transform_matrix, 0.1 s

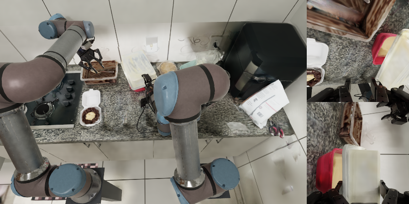R 516 4 160, 90 32 -29, 27 10 96, 73. L 573 258 205, -44 -56 -70, 47 -81 35, 42. Camera -102 -18 932, 52 -2 -85, -4 -100 0
right matrix: -0.334 0.273 0.902 0.516 0.943 0.096 0.320 0.004 0.000 0.957 -0.290 0.160; gripper: 0.073
left matrix: 0.765 0.474 -0.435 0.573 0.182 -0.808 -0.560 0.258 -0.617 0.349 -0.705 0.205; gripper: 0.042

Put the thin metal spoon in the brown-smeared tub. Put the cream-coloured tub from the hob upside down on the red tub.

right matrix: -0.335 0.271 0.902 0.516 0.942 0.095 0.321 0.004 0.002 0.958 -0.287 0.158; gripper: 0.034
left matrix: 0.765 0.475 -0.434 0.573 0.183 -0.807 -0.561 0.258 -0.617 0.350 -0.705 0.205
